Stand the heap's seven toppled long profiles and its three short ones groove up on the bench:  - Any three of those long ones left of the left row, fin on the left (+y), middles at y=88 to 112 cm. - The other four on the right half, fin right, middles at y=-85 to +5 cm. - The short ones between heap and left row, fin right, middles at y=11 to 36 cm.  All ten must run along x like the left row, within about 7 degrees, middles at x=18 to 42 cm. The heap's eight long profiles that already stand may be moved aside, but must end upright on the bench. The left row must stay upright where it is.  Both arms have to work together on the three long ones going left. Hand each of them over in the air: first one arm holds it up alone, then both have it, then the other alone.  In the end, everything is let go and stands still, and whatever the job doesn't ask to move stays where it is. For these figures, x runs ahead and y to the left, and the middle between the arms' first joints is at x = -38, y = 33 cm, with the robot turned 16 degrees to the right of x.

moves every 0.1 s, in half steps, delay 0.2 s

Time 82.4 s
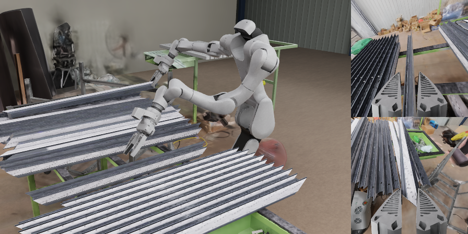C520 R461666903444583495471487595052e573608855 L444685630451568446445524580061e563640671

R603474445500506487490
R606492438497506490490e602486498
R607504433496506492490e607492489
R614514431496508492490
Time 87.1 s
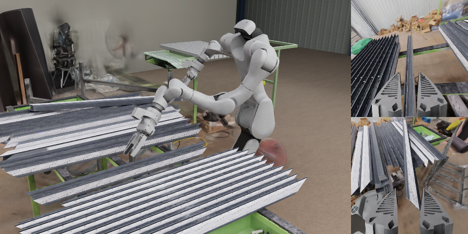C520 R503674875442581491485500599085e618618837 L444685630451568446445524580061e563640671

R370480468501498506500
R368480469501498506500
R368482469502498507500
R369482470502498507500e395502525
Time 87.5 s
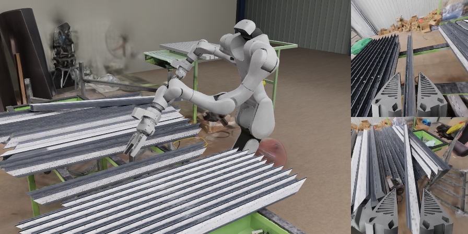C520 R477672868439579491484498599085e598623844 L444685630451568446445524580061e563640671

R369482470502496507500e396494521
R372486477505496504500
R370486473504498505500
R367484473504498505500
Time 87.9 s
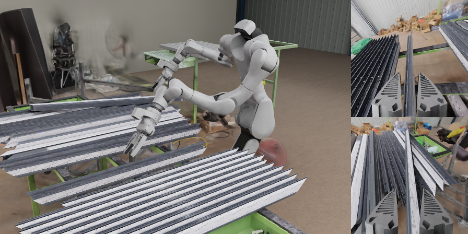C520 R453672862438578491481496598085e577624846 L444685630451568446445524580061e563640671

R367486473504498505500e396480498
R366482475504498508500e398472495
R365484479505498506500
R363486478505498506500
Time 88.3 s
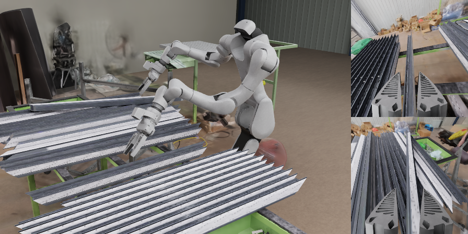C520 R432673856437577492480494598085e559622845 L444685630451568446445524580061e563640671

R359478480505498509500
R359476480504498511500
R371470484503498510500
R381464487501500511500
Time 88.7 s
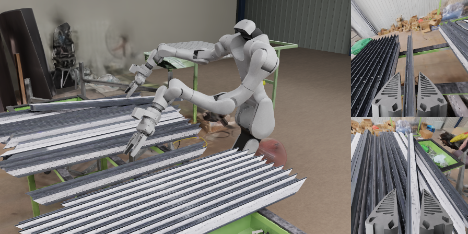C520 R409679850438578493476490597085e540618840 L444685630451568446445524580062e563640671

R408460492501500511500
R431470487499500507500
R464482495
R481482495
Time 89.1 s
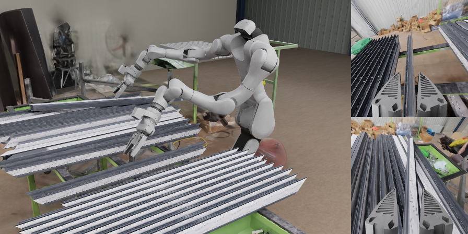C520 R393677848436576494476488596085e527615834 L444685630451568446445524580062e563640671

R494490501
R497496500
R497496500
R499496502
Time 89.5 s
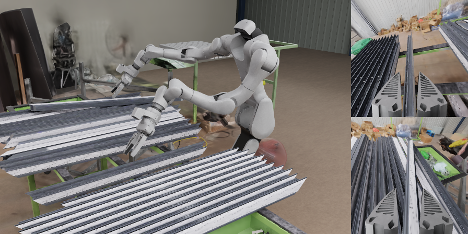C520 R391675847435575493476488596085e524614832 L444685630451568446445524580062e563640671

hold
hold
R500502503
hold
hold
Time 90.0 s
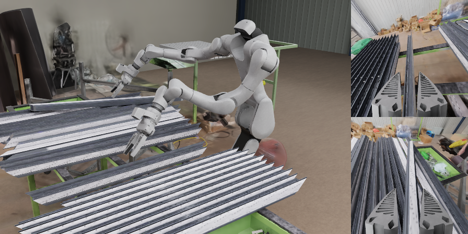C520 R390676848435575493476488596085e523614830 L444685630451568446445524580062e563640671

hold
R485522509497500500500
R472544516493500499500
R475544506492500501500
R481532498495500504500
R494538495
R496538495
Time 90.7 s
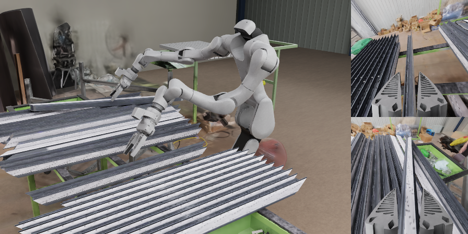C520 R387685851435575491477491597085e519615826 L444685630451568446445524580062e563640671

R496524495
R496514495
R496506495
R496504495
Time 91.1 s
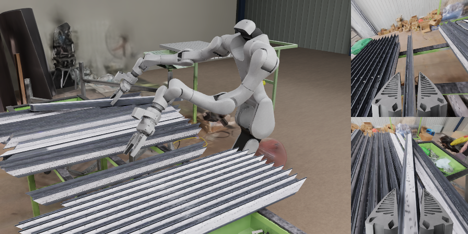C520 R387690851435575491477491597085e518617824 L444685630451568446445524580062e563640671

R496500495499498502460
R499498494499498502460
R500500497500500500460
R500500497500500500460
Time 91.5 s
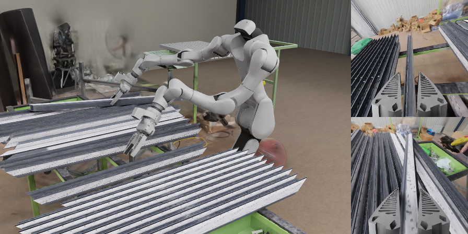C520 R387690851434575491476491597057e518617823 L444685630451568446445524580062e563640671

R500500500500500500460
R500500500500500500460
R500488497
R500478497
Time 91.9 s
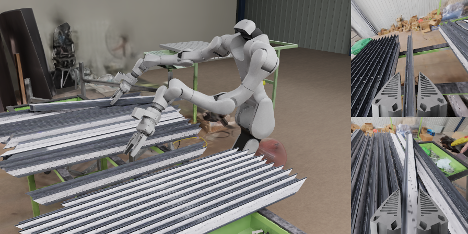C520 R387690851434575491476491597057e518617824 L444685630451568446445524580062e563640671

R499454502
R498436503
R496418502
R497408500
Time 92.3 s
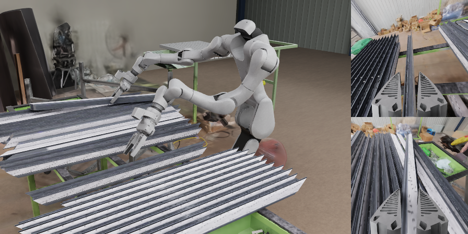C520 R387683850435575491477491597057e519615826 L444685630451568446445524580062e563640671

R496410499
R491412498
R491432498
R491448498
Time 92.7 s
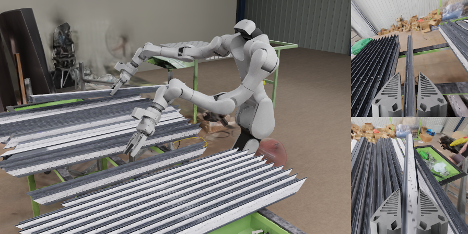C520 R388669851436576491477491597057e519610829 L444685630451568446445524580062e563640671

R496472499
R496486499
R496492499
R496492499
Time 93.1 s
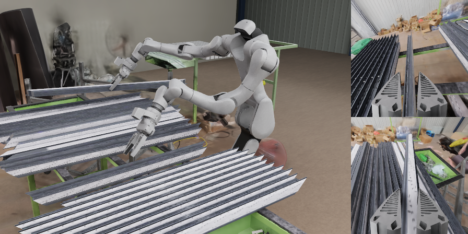C520 R387664851435575491477492597057e518608830 L444685630451568446445524580062e563640671

R497494500
R497494500
R497494500
R497494500
R498496499
hold
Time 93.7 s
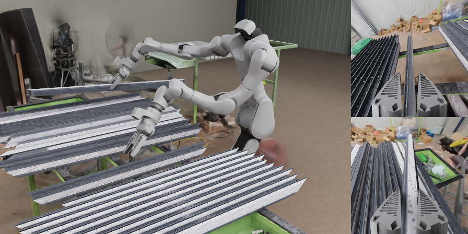C520 R387663850435575491476491597057e518607830 L444685630451568446445524580062e563640671

hold
hold
hold
R505498486504496501490 L510498487502502501516
R510498470506492502490 L517498475502506501516
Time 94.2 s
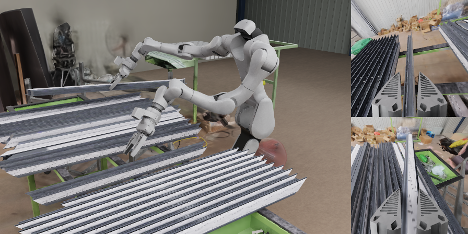C520 R387662850434575491476491597057e520608831 L444685630450568446445523580065e565640669

R524504440512484501490 L532500449503512500510
R536510424518480503490 L543502432506514499500
R549510397522472504490 L562496406507518498500
R561520385526468505490 L572492397508524499500e602464303
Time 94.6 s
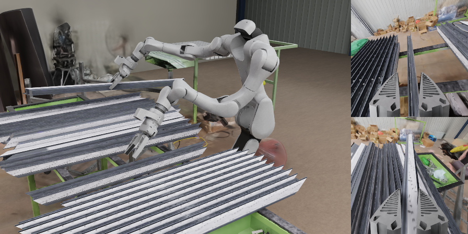C520 R389658840432572490468483593057e525610834 L448684623446569452451520585077e570641660

R565522376528466506490e561536522 L592482371507530498500e631432278
R565522376527464508490e556536516 L610470355508536496500e656396282
R567522375523464510490 L618456361510540497500e668358306
R564514378523466513490 L617448381511542499500e667324346
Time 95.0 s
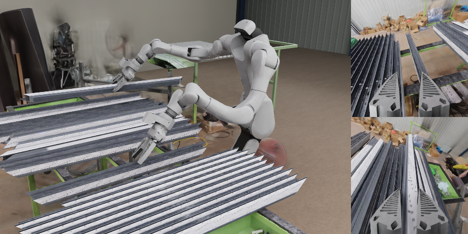C520 R399658816429569487450464579057e536615840 L459683610438573470467511594077e588632633

R563510379522466514490 L613440416511542499500e650310391
R563506379521464516490 L610434443512544497500e623312433
R562504381518464519490 L603428478512542497500e593340468
R564506380515464519490 L596426503512542497500e570374491
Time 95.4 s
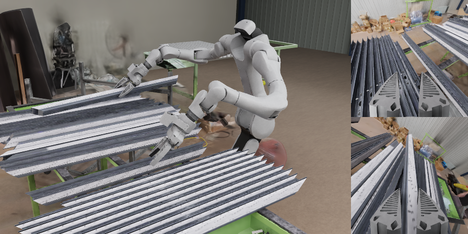C520 R411658789425563477437445556057e546618843 L479670597432573501498498600077e614603610

R566504382515464519490 L583434536511540496500
R566502385514464521490 L573442559512536494500
R568504383513462523490e535508507 L560442576511532496500e524478506
R572510381511462521490e531508506 L552446583511530496500e515500504
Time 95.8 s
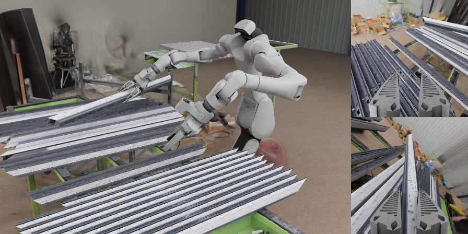C520 R423656765423553464436430533057e554619846 L493653605436572525526489596077e625585608

R572506381507462520490 L542442596514528498500
R568500383507462523490 L535436595511524499500
R569502384507462523490 L530448586508520496500
R570500383504462524490e504512495 L524454580507518498500
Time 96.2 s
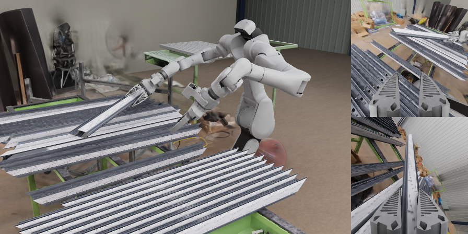C520 R437657741428544447442419512057e557619847 L501640623442570542543481589077e628582609

R566492385500462526490e503526487 L516464555504512501500e498506499
R563484382498462526490 L512476540503508500500e497512498
R558482386496464525490 L505488519
R557480387495464526490e485540471 L502496507
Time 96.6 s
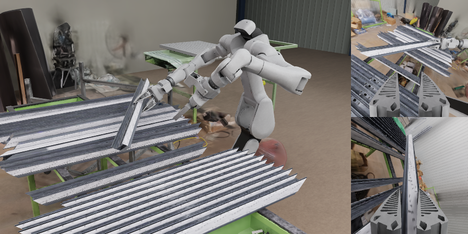C520 R453659718439535429454411496057e557622845 L504634633446569549549478584077e628581609

R555474386494462528490e486552459
R559480384492462524490 L502504501
R559480384489462524490 L503504500
R558476386486462525490
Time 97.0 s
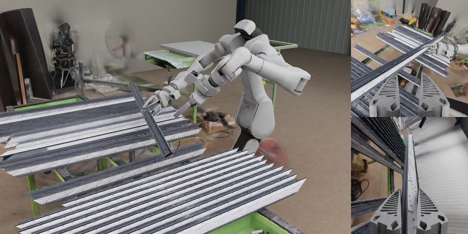C520 R467658695456523413472405489057e553630838 L504633634446568549550478584077e628582609

R559476384486462522490
R560476382484462521490
R563476382483462519490
R565476383483462519490
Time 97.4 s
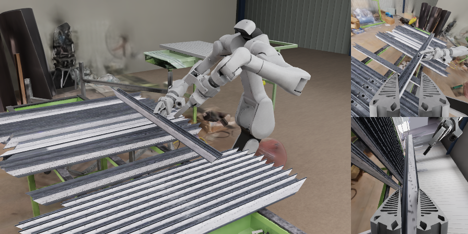C520 R481658673479511403489401491057e546639824 L504634634446569549549478584077e628582609

R566476382481462518490
R566476382479462517490e446526370
R559476394482466514490e451514377
R554476408484470508490
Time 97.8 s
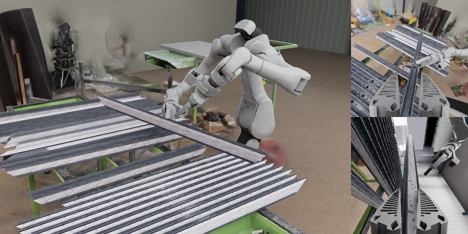C520 R495657652505499400502400501056e537644805 L504634634447569549549478584077e628582609

R538480431488480506490
R522480449491486505490
R511484473493494502490
R503488487
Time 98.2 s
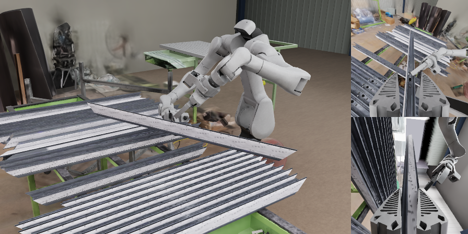C520 R502656641518494402505400507056e532645791 L504634634447569549549478584077e628582609

R499492494
R498494496
R498494496
R498494496
R500496497
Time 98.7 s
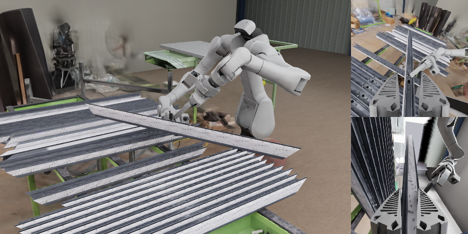C520 R502655640519493402505400509056e531644788 L504634633447569549549478584077e628582609

hold
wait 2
L501526506
L503552510
L503570515503502500500
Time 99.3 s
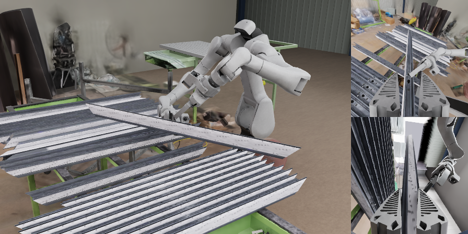C520 R502655639519492402505401509056e531644787 L504637634447569549549478584077e628584609

L503572515
L502566514
L502560514
L501544511
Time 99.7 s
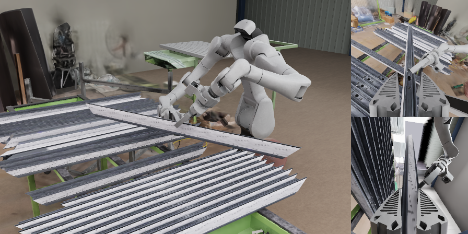C520 R502655639519492402505401509056e531644787 L505648636447569550550478584077e630590609

L503534510
L501520506
L499512504
L499504502500502500460
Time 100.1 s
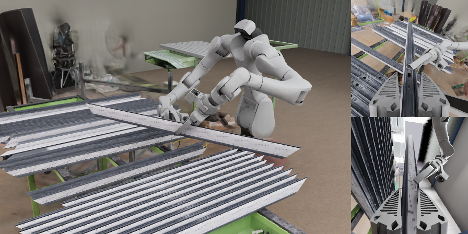C520 R502655639519492402505401509056e531644787 L506655637447569550550477584077e630593610

L497502500500502500460
L497500498500500500460e496508499
L497498500500500500460e497510500
L497500500500500500460
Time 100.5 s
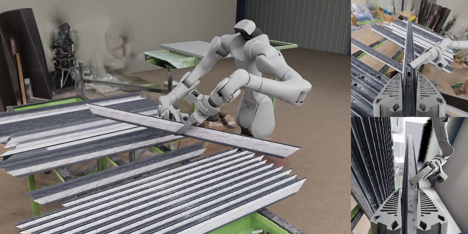C520 R502655639519492402505401509056e531644787 L506656638448569550550477583054e630594610

L498500499500500500460
hold
hold
hold
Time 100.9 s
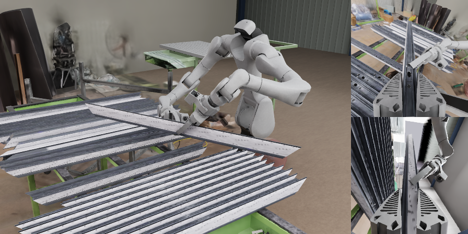C520 R502655639518492402505401509056e531644787 L506656637448569550550477583054e630594610

hold
R503500500500498500526
R503500500500498500526
R503500500500500500525
R500508500503500500505 L499498502500500500460
R499510502 L500498500500500500460
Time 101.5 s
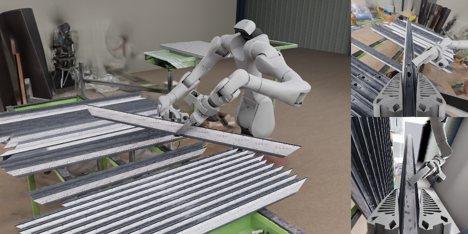C520 R503653639519491402505401510080e530644787 L505656637448569550550477583052e630594610

R498508503 L502498501500500500460
R499504502
R509506517
R522506534
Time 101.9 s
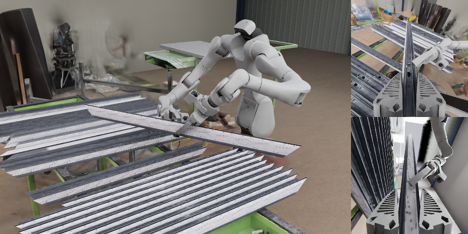C520 R502654639519492402505401509081e531644789 L505656637448569550550477584052e630595610

R531508554
R533510566
R536514568
R534514564
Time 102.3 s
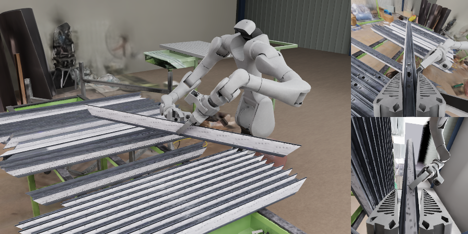C520 R509656650520492402505401509081e535645798 L506656637448569550550477583052e630595610

R520508556501504498486 L505504486500496500490
R505502549504508498486 L514506473499494502490
R500500566510512497494 L530514448499488502490
R502502585514516495500 L540520432497484500490
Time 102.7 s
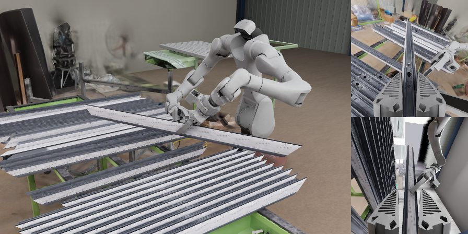C520 R513656659518493402505400508065e541643812 L506655634446569548548478585052e633596611

R506506613519520495500 L553530412497478500490
R509510633523524493500 L562532396497474500490
R512516641525526494500 L566536389497472500490
R517522642525524494500e544328630 L566536392497472500490
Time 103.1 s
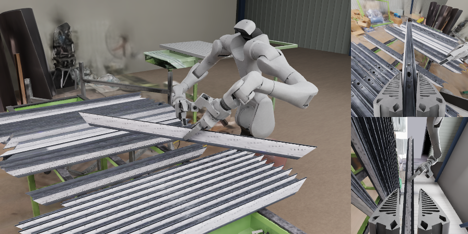C520 R511653679503503400502400497066e548632832 L515658616438569537536483592052e643599615

R520522641523524493500e537304599 L564532390494472501490e554500529
R530532644525524491500e640396570 L564530388494472501490e548494527
R535530661524528488500e713440551 L564532388494472501490
R531530693527536488500e762444540 L564530385494472501490
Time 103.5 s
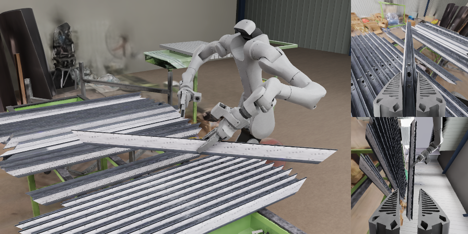C520 R510652700488513402502401487066e563611852 L529663591431570520515487598052e654601622

R516540732533542490500e784422528 L562526381493472499490
R506552760539548489500e783398509 L560524382493472499490
R505560765540548491500e761390486 L560524382492472501490
R511556738535544491500e716400462 L559522381492472501490
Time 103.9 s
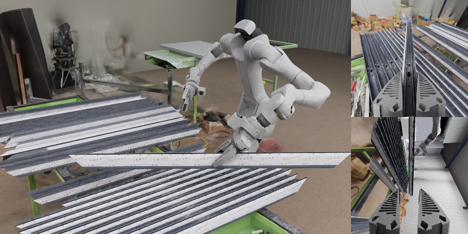C520 R510651727470523407498403477066e593603853 L541668568429571503496492600052e658602625

R509538689523538493500e657434447 L560522380491472498490e503500502
R496516649516532499500 L559518378490472500490
R488510640513530503500 L559518378490472500490
R487512641512530504500e574500441 L559518378491472498490
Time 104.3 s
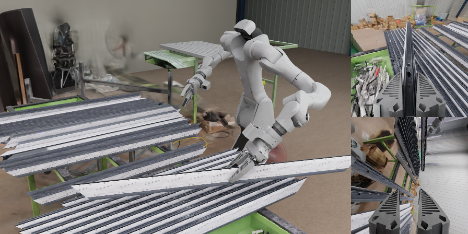C520 R510657760452536420489407465066e622593847 L552673547431571487479497598052e659604625

R486516643511530506500e563522438 L559518378491472498490
R477510641508530506500 L554516380490474497490
R472512640507530508500 L556516379490474497490
R475514637507530508500e522536462 L556514379490474497490
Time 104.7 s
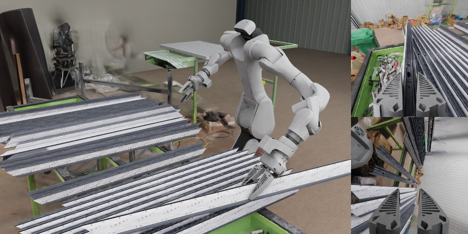C520 R507659787436540434484409461066e634592837 L564677524436571470460503592052e656604623

R469516638507530508500e517548462 L545518399490478497490
R466514636505530509500 L532520419491482498490
R465516634503530510500 L514520455494492501490
R463518636501530511500 L503518480
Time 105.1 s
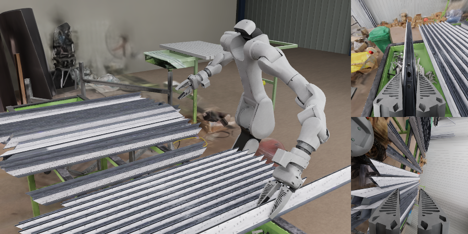C520 R501664817421538452479410462066e637599832 L575683504444571456446509584052e650604620

R459520635500530510500 L495510494
R458524629500532510500 L498504496
R453522626496532512500 L499498494
R452524625494532511500 L499500494
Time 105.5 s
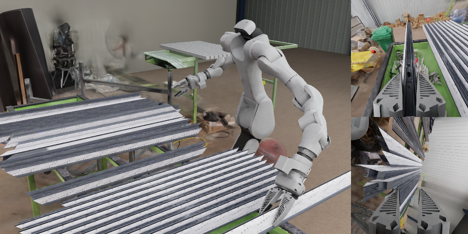C520 R494669844410533471477409466066e633607831 L575685503444570456446509584052e647605619

R447526624491532511500e455552513 L499500494
R444530621490532510500e449552514 L500498497
R440532620488530509500
R437534618487532507500
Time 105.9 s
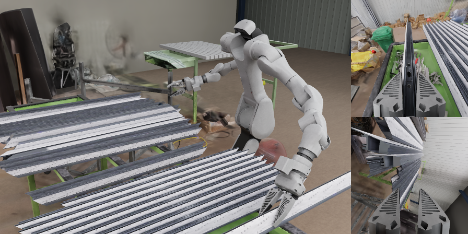C520 R485675868404526490477405477066e625618831 L575685502444570455446510583052e647605619

R434536615484532508500
R430538613483532509500
R426540609480532507500
R422542607478532506500
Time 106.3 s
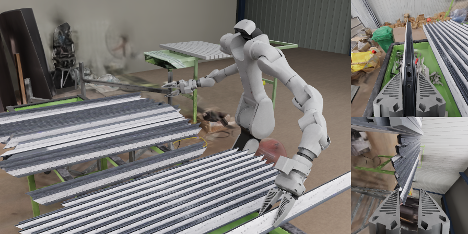C520 R476682889403522506477403491066e612628833 L575685502444570455446510583052e647605619

R419542602475532503500
R416544599473534502500e384536504
R422538584476528502500
R430532575480524500500
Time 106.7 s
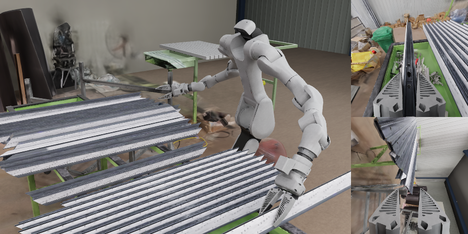C520 R460694912407525526479404516066e590637833 L575685502444570455446510583052e647605619

R445520551484518501500
R457510533488512503500
R477504517493506502500
R486498505
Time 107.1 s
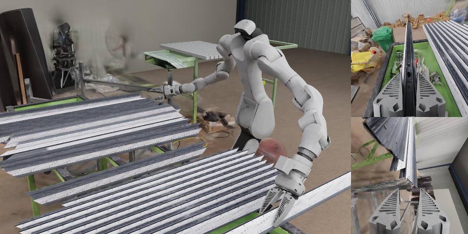C520 R452699922410528534481406528066e576639833 L575685502444570455446510583052e647605619

R494498498
R497500498
R495500496
R495500496
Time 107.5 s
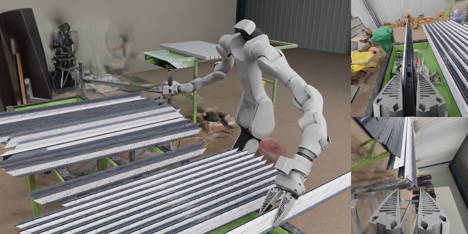C520 R451698922410528534481406529066e573639833 L575685502444570455446510583052e647605619

hold
hold
hold
R473500482 L501528498
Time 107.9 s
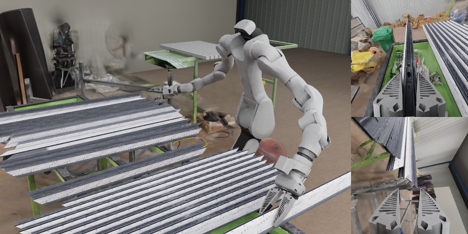C520 R451698922410528534482406529066e572640832 L575685502444570455446510583052e647606619

R448500465 L501556496
R438500460 L505570496502500501490
R441500465 L502562494
R457500474 L500552497502500504490
R469498481 L498546499
